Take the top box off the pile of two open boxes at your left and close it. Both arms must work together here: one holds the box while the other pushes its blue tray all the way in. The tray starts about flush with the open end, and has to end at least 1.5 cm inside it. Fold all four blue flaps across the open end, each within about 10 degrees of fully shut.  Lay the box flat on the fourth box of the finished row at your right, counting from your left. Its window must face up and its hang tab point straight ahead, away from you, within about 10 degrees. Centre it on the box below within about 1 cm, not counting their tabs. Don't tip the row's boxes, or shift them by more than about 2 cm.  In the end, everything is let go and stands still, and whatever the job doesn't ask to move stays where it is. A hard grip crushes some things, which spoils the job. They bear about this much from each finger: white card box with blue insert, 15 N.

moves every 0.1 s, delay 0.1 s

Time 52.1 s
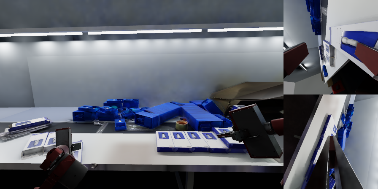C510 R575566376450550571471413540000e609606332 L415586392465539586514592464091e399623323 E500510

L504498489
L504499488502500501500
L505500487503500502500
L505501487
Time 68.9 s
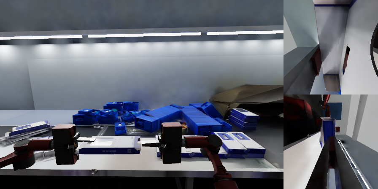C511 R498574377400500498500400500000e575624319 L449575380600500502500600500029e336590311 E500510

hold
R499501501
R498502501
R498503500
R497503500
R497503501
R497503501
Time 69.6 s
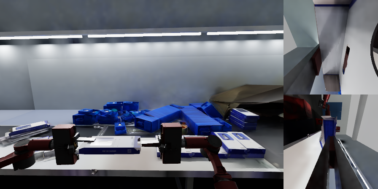C511 R498574377400500498500400500000e575624319 L449575380600500502500600500029e336590311 E500510

R497503500
R497502500
R497502500
R498502500500501500500
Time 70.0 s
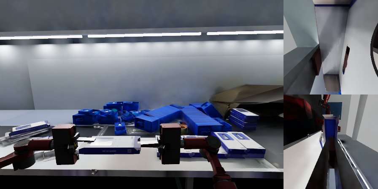C511 R497575377400500498500400500000e575624319 L449575380600500502500600500029e336590311 E500510

R497501500
R496501500
R496501500
R496501500
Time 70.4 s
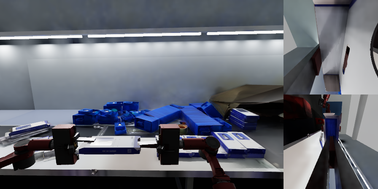C511 R496576377400500499500400500000e574625318 L449575380600500502500600500029e336590311 E500510

R496500499
R496500499
R496500500
R496501500
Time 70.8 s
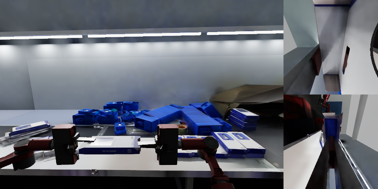C511 R494576377400500499500400500000e573625318 L449575380600500502500600500029e336590311 E500510

R496501500
R496501500
R496500500
R496500500
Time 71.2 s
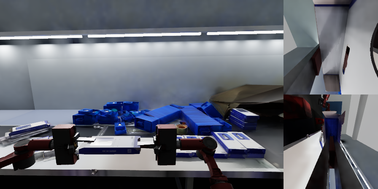C511 R493576377400500499500400500000e573625318 L449575380600500502500600500029e336590311 E500510

R496500499
R496501499
R496501500
R496500500
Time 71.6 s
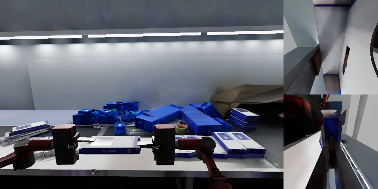C511 R491576377400500499500400500000e572624318 L449575380600500502500600500029e336590311 E500510

R496500500
R496501500
R496501500
R496501500
